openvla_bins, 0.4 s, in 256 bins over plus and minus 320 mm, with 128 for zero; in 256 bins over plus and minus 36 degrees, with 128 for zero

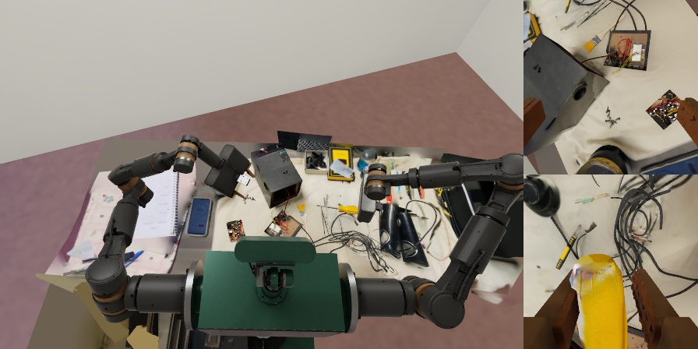R 367 135 1135, 12 53 84, -24 84 -49, 26. L -52 37 1062, 53 45 72, -46 86 -21, 72. Camera 1237, 2 -50 -87

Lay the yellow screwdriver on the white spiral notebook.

127 127 128 128 128 128 0 128 129 128 127 128 129 255
